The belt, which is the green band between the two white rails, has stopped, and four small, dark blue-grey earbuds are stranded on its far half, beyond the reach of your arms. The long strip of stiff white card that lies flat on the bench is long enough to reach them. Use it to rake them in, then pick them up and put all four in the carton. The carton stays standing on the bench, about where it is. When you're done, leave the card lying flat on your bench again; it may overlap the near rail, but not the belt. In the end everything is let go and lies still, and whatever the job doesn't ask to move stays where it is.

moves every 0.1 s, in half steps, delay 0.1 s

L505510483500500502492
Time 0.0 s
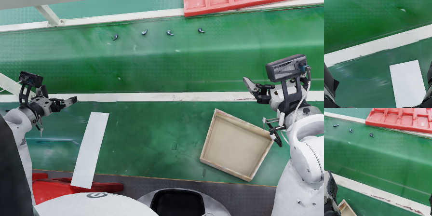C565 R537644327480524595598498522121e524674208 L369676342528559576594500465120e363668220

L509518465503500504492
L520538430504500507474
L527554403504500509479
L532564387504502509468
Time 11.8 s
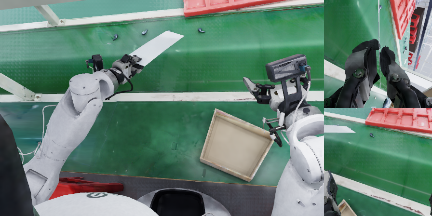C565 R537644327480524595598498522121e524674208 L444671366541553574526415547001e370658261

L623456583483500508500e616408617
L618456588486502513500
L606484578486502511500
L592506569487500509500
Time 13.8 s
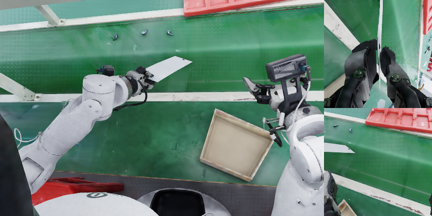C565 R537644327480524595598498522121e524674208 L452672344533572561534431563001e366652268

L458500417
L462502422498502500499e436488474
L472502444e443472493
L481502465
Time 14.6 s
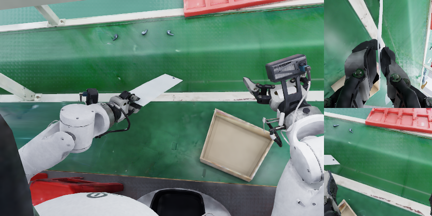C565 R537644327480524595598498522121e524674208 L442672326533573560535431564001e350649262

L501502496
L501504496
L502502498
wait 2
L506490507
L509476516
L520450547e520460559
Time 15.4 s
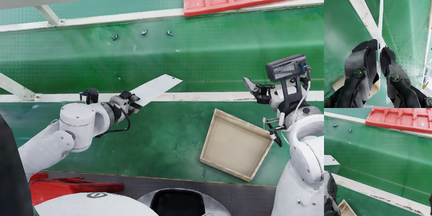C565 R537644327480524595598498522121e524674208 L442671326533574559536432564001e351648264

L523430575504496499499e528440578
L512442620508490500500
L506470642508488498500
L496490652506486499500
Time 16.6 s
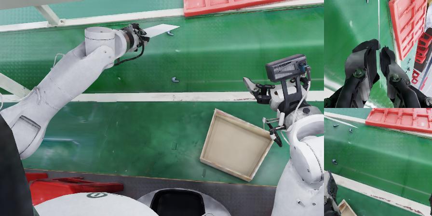C565 R537644327480524595598498522121e524674208 L447670388526568569524427564001e373627288

L485528464498500502500e467512488
L479506447e450508486
L475498440498500502500
L473496428496500501499
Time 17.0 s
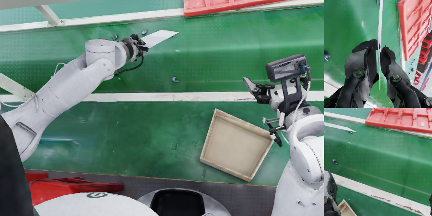C565 R537644327480524595598498522121e524674208 L444675381525569568524427564001e367630285

L471494420
L468494415
L468494413498500500499
L467494411
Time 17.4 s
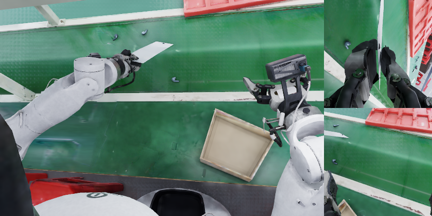C565 R537644327480524595598498522121e524674208 L438674364524570567524429566001e355633279

L467492411498502500499
L467494411
L468494413498500500499
L467494411
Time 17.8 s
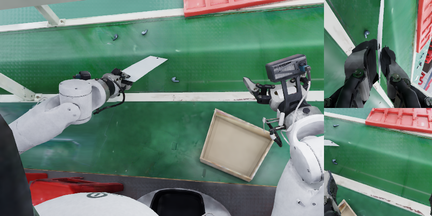C565 R537644327480524595598498522121e524674208 L431673346524572565525430567001e344634271

L467492411498500500499
L469494419
L473496426
L479498447
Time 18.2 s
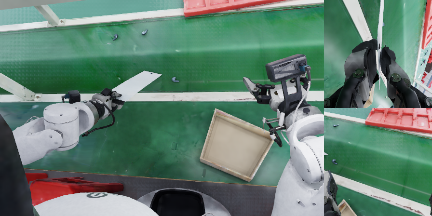C565 R537644327480524595598498522121e524674208 L425672329524573564525431568001e335633263

L487498466
L493500485
L497500496
hold
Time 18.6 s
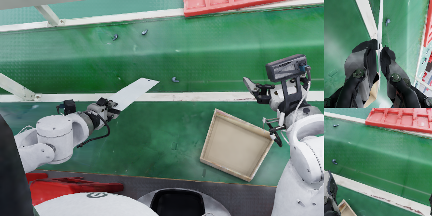C565 R537644327480524595598498522121e524674208 L423672323524573564525431568001e331631260

hold
R484514509493498497500 L502486512
R467530517489496496500 L506472521
R433556534478492492487 L511446555
R410580547469490488487 L515428583
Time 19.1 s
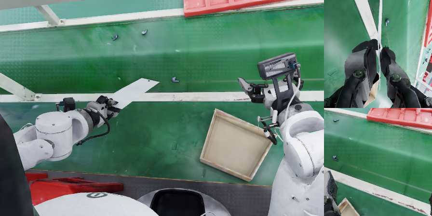C565 R533649329479531593597497523119e524674210 L423670325524574563526433569001e333631262

R392584553467486488482 L505442625508492498500
R390584553465486489489 L496468650510488498500
R393584555465486487484 L489488657506488499500
R391584555465486489489 L489490655506488499500
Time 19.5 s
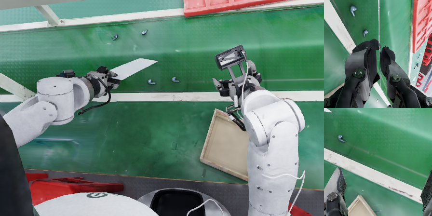C565 R514668339477555580595495531098e523673221 L425663349522572566523431568001e341629271

R393584555465488489484e488480592 L487488656508486498500
R393584555467488486489e483472597 L489490655506488499500e563468557
R395584556466486484484 L488504643506490499500e566464552
R393584555465486487489 L487512635506488501500
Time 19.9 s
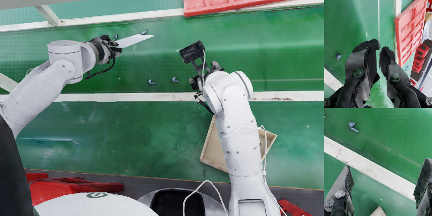C565 R493686349477575562592496540080e519669240 L423663379519569570518428567001e353627281

R395582554465488489485 L492540579502492500500
R399582553465488489490 L497554535
R423560542474492491490 L493554495
R447536529482494491495 L493542475
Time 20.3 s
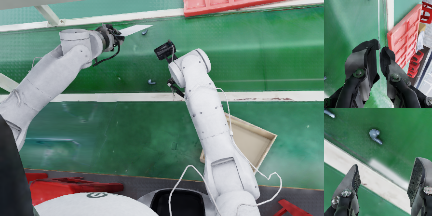C565 R475702358479588542588499547064e508660258 L422669393516568572515427566001e361625286

R477516515493498495500 L489516455498500500500
R491502506 L486502440
Re511494506 L483494428
Re511494506 L484494420498500500499
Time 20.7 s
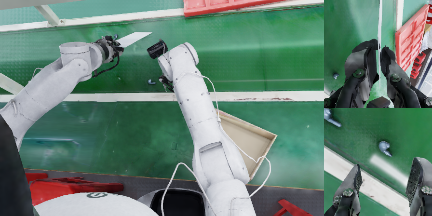C565 R468707362481592534587500549059e502652265 L419674383515569571515428568001e354628281

R504500501 L482494412
L481492408498502500499
L480494404496502501499
L481492406
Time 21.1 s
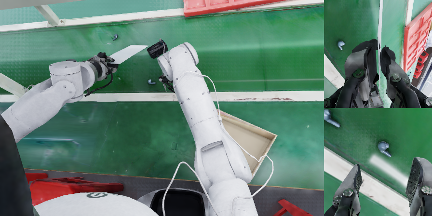C565 R469707362481592535587499549059e503652265 L415674365515571569515429569001e343630273

L481492406
L481492406498500500499
L480494404
L481492406498502500499
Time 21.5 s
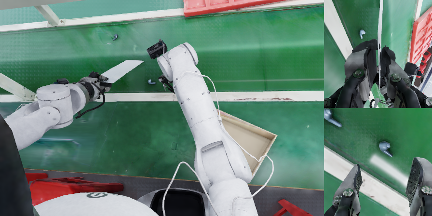C565 R468707362481592535587500549059e504652265 L412673348514572568515430570001e334629265

Re509494506 L482496412
Re511494506 L484496422
R505498503 L488498443
L492498461
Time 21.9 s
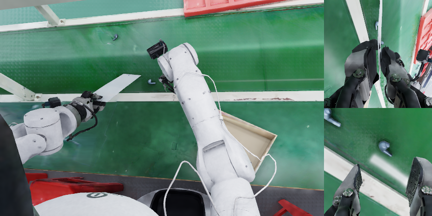C565 R469707362481592535587499549059e505652266 L408672330515573567516431571001e326625256

L494498483
L497500495
Le504510497
Le504510499
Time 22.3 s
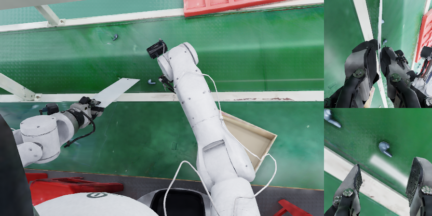C565 R468707362481592535587500549059e505652266 L407672326515573567516431571001e324623253

hold
hold
hold
hold
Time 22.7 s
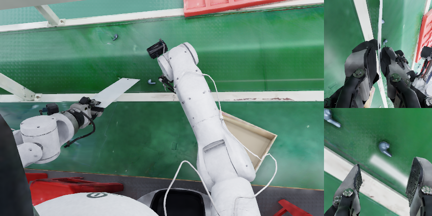C565 R468707362481592535587500549059e505652266 L407672326515573567516431571001e324624253

R498510502498500498494 L502484512
R499518504498500498494 L507470523
R493534507498498498488 L504446560502498500500
R492548512496498499491 L500430592502496500500
R492550510496500499493 L481446628508490498500
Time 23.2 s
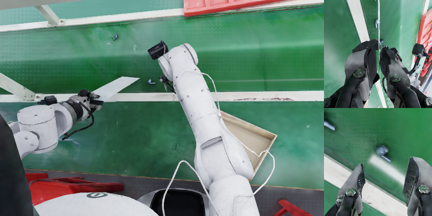C565 R468712364482592533587500549049e503649268 L408666332514574566516433572001e327625257

R492542512 L467472650510488498500
R491528508 L458494652506486499500
R495518503 L458492654506484499500
R495506503500498500460 L458494654506486499500
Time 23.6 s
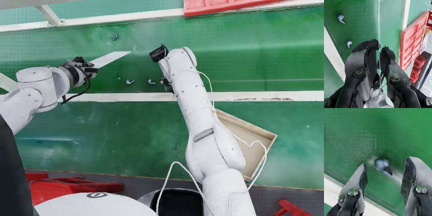C565 R467720366482593532588500548045e499644271 L402662361510571570510429570001e334625267

R496502501500498500460 L459494651506486499500
R496498501500498500468 L464518626504488499500
R496500499500498500488 L473538599504490499500
R496500499500498500489 L483560555500494500500
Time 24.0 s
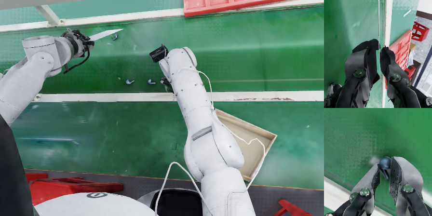C565 R467720366482593532587500549012e499643272 L395662386505568573505427568001e344625276

R496500499500500500488 L494566520
L498546480
L498526451
L497504433498500498500
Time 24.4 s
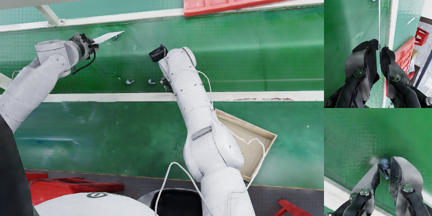C565 R467720366482593532587500549012e499643272 L393674391503568573503427568001e348628278

L497500423496500499500
L496496413
L497496405496502501500
L496498399
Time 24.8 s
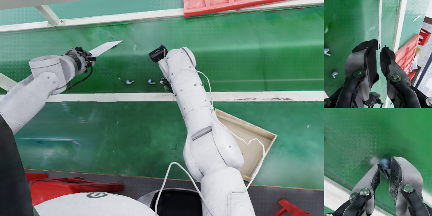C565 R467720366482593532587500549012e499643272 L392673374503570572502428570001e338629269

L498494398498502500500
L497496396496502501500
L498496398
L498496398496502499500
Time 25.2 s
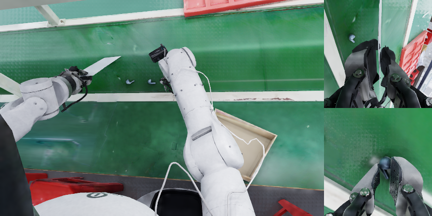C565 R467720366482593532587500549012e498643272 L391672354502571570503430571001e328626259

L498496398
L497496405
L498498411
L499500435
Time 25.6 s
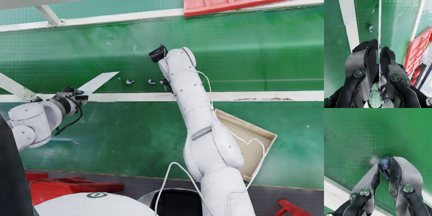C565 R467720366482593532587500549012e498643272 L390671335503572569502431572001e321620250

L499502457
L500502480
L500502492
hold
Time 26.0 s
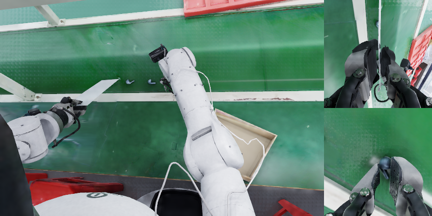C565 R467720366482593532587500549012e498643272 L390671328503572569503431572001e319617246

hold
R500482498 L499494506
R499466494 L499486516502500502500
R514438479502504500490 L500476531512500500500
R528420458502510500490 L502468540520500498500
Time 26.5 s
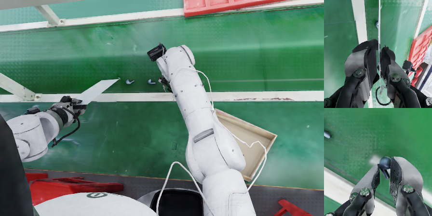C565 R466717365482593532587500549012e500645271 L390671328503573569503431573001e319617246

R555430430507520503490 L501496516526500499500
R575450405507528503490 L502526489530502498500
R591468387506530501490 L504556460524504499500
R587466388506530501490 L501556455522502500500
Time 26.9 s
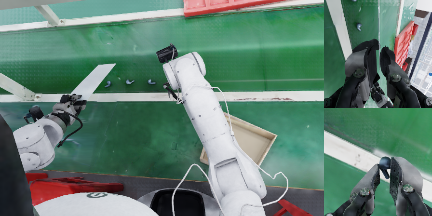C565 R479702349488592537594499533012e515659256 L390670332504555583503417555001e318618243

R590466390506532501490e687472435 L501556443518502498500
R602466389507528493490 L497554435516502499500
R592468391505526495490 L490550422514502499500
R587476388504526497490e608454410 L488546411510502500500
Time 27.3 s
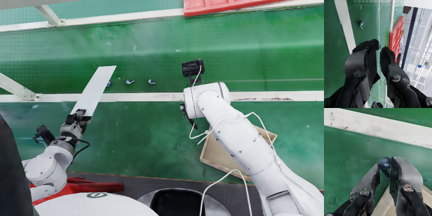C565 R497694327496590543600500509012e543658240 L390678321506541591502409541000e317621238

R588486390504524497490 L486544403508502500500
R586490391504524497490 L488542400508502500500
R582502391502522500490 L485544397506502501500
R580510394502520500490 L487544397506502501500
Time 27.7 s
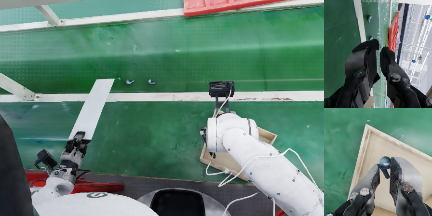C565 R514691306504589546600500491012e561649220 L388685303508532594503405532000e317622232

R564544422500516498490 L488556413506502499500
R544574446499510496490 L491570426506502499500
R521592471496506499490 L494574458500500502500e518546466
R508594488e456550464 L498574482e519542472
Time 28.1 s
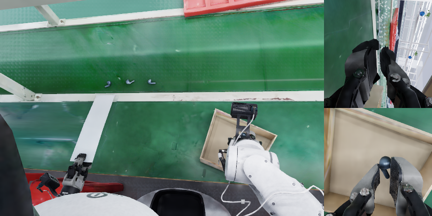C565 R524697294510587548598499482012e566642202 L386694288509527596502404527000e318627227

R500570500e456550474 L497566495490498502500
R498550498 L496570489482500502499
R500522500500500502518 L496552493484500503500
R500510498500500500518 L497536495490500502500
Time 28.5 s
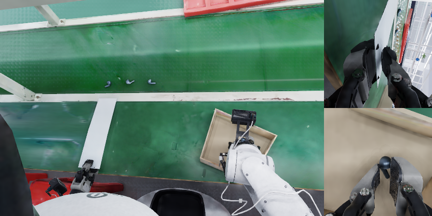C565 R525711293510588546598499480012e559650197 L386708284509535593503406535004e321633224

R500502500500500500515e486512491 L500518498494500501520
Re486512493 L500508498498500500519
L500500502500500500515
L501498504
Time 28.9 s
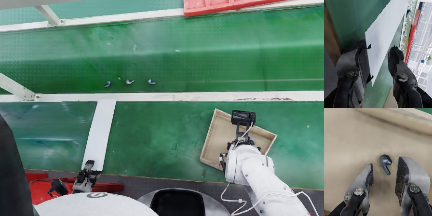C565 R525712293510588546598500480029e557652196 L385713283508540591504408539021e321634224

L501498504
L503498504
L503498504
L501498494
L498498482
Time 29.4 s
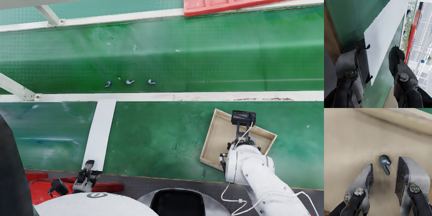C565 R525712293510588546598499480029e557652196 L385713283508539592504408539024e321634224

L495502456
Re483514489 L493504436
Re479518488 L495506444e499498465
L496506460e499498467
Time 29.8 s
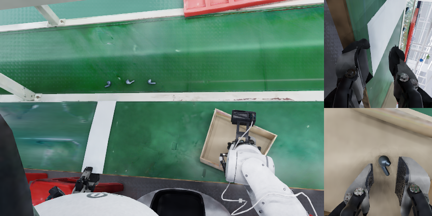C565 R525712293510588546598499481029e556653195 L385712275509538592504408538024e321633222

L496504480
L496504491
hold
hold
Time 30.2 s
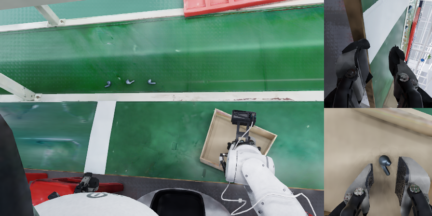C565 R525712293510588546598500480029e555654195 L385713272509539592504408539024e321633218

hold
hold
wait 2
R500480498 L500484498
R499462496 L500468498
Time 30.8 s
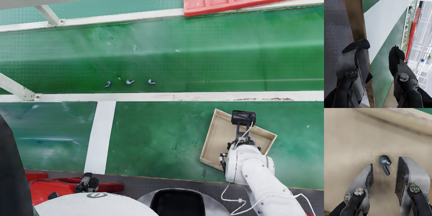C565 R525712293510589545598500480029e555654195 L384712271508539592504408539024e321632218

R498420498 L502446522499506506500
R495394497 L505430546498512511500
R466400532508488500500e519494553 L509442584497520517500
R437424560510480500500e503514583 L511464606496526521500
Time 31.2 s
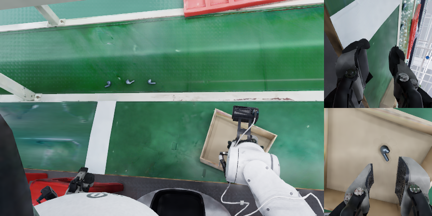C565 R524697292509589545598500481029e558651199 L385703277511542590512410541024e317625222

R412460579511476502500 L509472614497528525500
R404484591513474502500 L508476611497530527500
R398500590511472504500 L507480605496534529506
R398502590511472504500 L504482601496534531506
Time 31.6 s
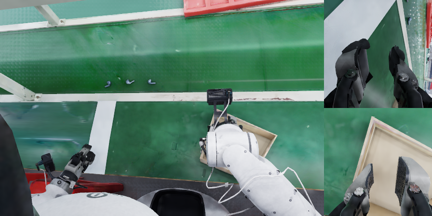C565 R510691305502586551600501495029e555656214 L387700294520549585533415541024e315617229

R400502592511472502500e455518589 L500486600495536534508
R400504590511472502500e457508588 L500490598495538534505
R402508591511472502505 L496490601495538536508
R400514590511474502505 L498490600493538536506
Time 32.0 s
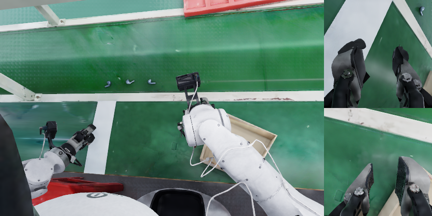C565 R487693325488582557598502518029e544661232 L388700314530562572566432531034e315613234

R398522588509474502510 L499490604493540536508
R395530587509472502507 L498488609493540538506
R399536586509472502512 L498490611494540540509
R399540584509474502509 L500490612492544540506
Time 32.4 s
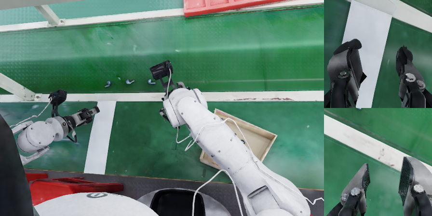C565 R467698343475577558593502538040e530662245 L388700333531576558589455511043e319619244

R401540584509474502513 L500492612490544541509
R403538583509474502509 L499490615492542540506e569514606
R429528563506482501509 L503500605492542538508
R452518545504488499505 L504512597492540538505
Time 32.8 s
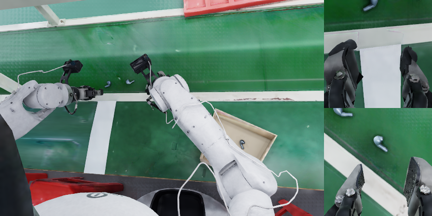C565 R447706359462573557584501554054e516659257 L388701353523588542597483482054e331624263

R478508523502494500500 L503526567493528528500
R494500509 L504534540495516517500
L498528513498506509500
R498496502 L498508502
